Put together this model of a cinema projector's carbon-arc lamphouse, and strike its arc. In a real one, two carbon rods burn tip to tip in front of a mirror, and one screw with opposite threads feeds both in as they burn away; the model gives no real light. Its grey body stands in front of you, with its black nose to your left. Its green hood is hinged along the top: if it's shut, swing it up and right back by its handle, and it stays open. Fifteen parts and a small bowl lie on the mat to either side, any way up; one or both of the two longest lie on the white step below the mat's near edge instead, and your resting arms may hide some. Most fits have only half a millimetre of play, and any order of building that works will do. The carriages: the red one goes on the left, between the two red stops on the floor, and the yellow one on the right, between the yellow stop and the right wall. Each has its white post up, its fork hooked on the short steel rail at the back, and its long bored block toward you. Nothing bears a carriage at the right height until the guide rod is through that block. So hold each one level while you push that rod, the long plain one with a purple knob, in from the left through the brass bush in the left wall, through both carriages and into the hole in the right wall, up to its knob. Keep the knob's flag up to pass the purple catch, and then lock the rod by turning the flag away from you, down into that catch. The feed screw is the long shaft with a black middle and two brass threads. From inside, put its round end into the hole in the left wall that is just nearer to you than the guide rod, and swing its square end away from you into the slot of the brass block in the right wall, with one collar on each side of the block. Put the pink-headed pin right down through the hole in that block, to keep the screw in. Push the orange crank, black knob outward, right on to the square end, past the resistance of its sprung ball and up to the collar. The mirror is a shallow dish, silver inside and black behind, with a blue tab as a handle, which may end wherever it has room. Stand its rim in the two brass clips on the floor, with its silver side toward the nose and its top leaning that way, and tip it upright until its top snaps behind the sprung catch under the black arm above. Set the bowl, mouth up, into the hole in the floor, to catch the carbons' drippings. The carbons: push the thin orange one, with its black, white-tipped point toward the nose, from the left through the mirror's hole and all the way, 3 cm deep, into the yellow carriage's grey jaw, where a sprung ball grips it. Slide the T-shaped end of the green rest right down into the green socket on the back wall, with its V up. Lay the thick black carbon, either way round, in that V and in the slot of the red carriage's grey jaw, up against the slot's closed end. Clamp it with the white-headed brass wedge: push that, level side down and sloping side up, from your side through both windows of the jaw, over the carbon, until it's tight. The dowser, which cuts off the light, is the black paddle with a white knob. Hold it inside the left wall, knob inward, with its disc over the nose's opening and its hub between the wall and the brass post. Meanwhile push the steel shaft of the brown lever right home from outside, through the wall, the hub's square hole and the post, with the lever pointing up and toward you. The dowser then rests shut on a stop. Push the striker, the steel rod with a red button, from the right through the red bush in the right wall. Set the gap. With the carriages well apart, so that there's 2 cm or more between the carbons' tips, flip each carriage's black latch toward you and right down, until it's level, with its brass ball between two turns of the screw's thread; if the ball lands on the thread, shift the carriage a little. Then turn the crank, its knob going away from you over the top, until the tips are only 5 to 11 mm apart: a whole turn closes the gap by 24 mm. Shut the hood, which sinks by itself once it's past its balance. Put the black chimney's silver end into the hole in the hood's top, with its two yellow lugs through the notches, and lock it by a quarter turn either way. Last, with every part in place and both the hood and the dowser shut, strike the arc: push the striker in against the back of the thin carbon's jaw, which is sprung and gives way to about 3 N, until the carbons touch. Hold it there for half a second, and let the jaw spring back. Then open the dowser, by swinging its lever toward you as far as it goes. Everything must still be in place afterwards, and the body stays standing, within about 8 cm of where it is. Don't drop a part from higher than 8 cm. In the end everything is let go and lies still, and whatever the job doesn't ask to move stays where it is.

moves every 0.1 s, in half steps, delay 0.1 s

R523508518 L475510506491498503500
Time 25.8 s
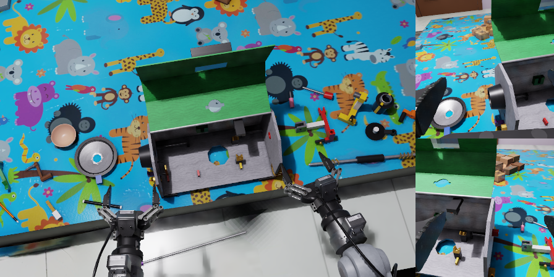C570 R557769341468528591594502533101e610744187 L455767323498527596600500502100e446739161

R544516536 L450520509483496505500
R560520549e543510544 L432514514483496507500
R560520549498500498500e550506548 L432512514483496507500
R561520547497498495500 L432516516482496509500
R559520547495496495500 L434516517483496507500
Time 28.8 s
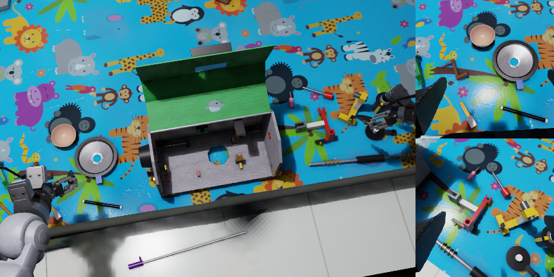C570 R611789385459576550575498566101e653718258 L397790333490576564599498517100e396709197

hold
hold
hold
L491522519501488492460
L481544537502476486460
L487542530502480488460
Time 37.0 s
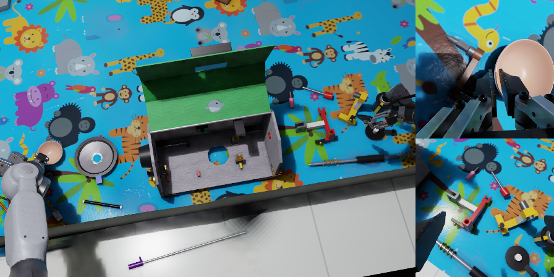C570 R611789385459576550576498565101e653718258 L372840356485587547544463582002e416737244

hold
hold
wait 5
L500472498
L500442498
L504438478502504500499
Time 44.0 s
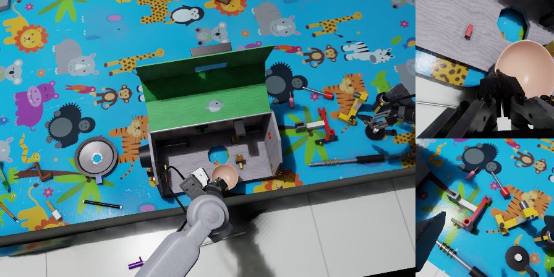C570 R611789385459576550576498565101e653718258 L505825338510587548578463551002e445759230

L481508574502504502499
L486506554
L488506543
L491504539500502498499e494488535
L489502539e489486537
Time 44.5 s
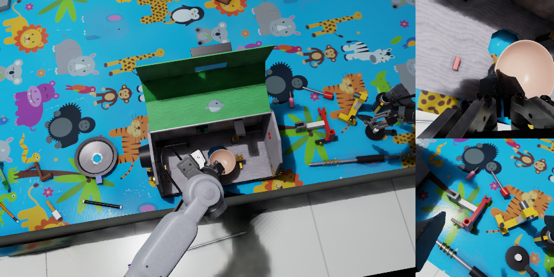C570 R611789385459576550576498565101e653718258 L503826350511587548579463548002e446758239

L486504532500502502499
L494504523
L497502520
L499502518
L497502516500502500499
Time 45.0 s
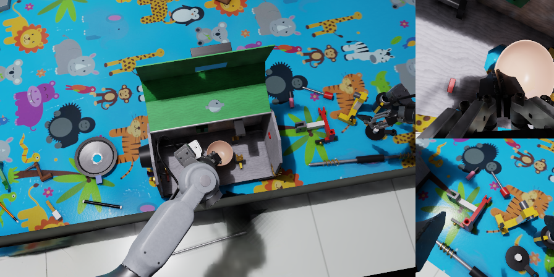C570 R611789385459576550576498565101e653718258 L501827357511587548580464547002e445756245

L497500516e488488520
L497500518e488486522
L494500513
L495500505
hold
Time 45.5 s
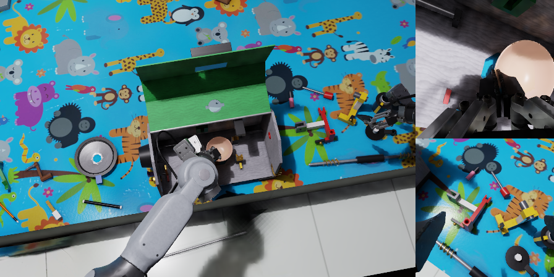C570 R611789385459576550576498565101e653718258 L501827360512587548581464546002e444754248

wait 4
L500506500499500504499
L498512500497500508499
L500512498497502506499
L502510500499502504499
L500514500499500504499
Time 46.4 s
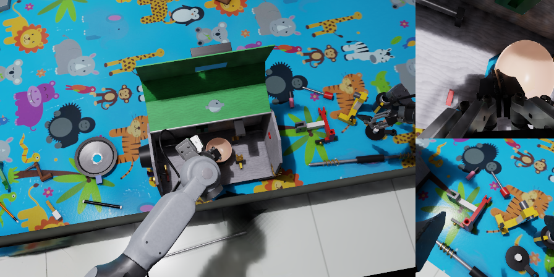C570 R611789385459576550576498565101e653718258 L500830360508588547582467547002e445754250

L502510500e496492513
L502510500e492490513
L498512502
L498512498
L500512498
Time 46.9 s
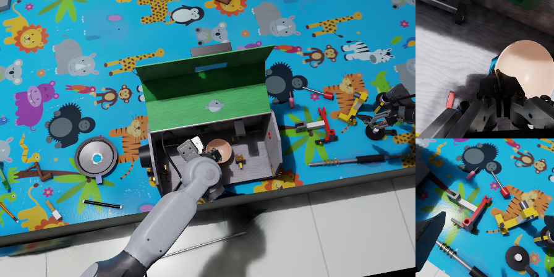C570 R611789385459576550576498565101e653718258 L500832360508588546582468547002e445753251

L502514500
L500512498
L502512498e496494509
L502514498e496494511
L498512500
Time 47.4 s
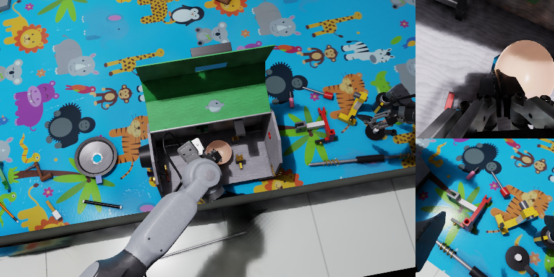C570 R611789385459576550576498565101e653718258 L500835360508588547582468547002e445752252

L498512500
L500512500
L502510498
L502506498
L500504498
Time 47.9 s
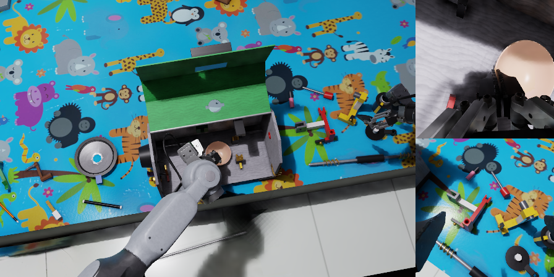C570 R611789385459576550576498565101e653718258 L500837360508588547582468547002e445752253

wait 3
L500502498500500502514
L500502498500500502509
L500502498498500500506
hold
hold
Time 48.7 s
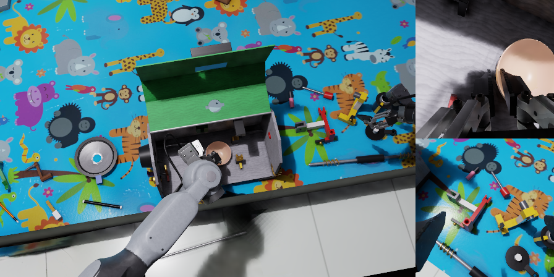C570 R611789385459576550576498565101e652719257 L500838360507589546583469547010e444752252

L502496502
L502496502
L502496502
L502496502
L502498502
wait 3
R490526490504510501460 L501478492
R481554482508520501460 L499460482
R467568468508520503460 L500454480
R469562468509520504471 L495460471502502500500
